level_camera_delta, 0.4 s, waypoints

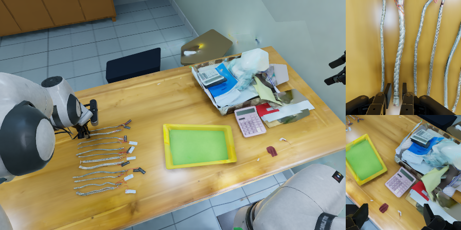R 501 469 490, -41 88 24, 54 2 84, 89. L -404 847 482, 1 100 -2, 25 -2 -97, 22. Camera 862, 0 82 57, 100 0 0

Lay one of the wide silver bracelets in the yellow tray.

R499500500500500500500 L501501500501498501499
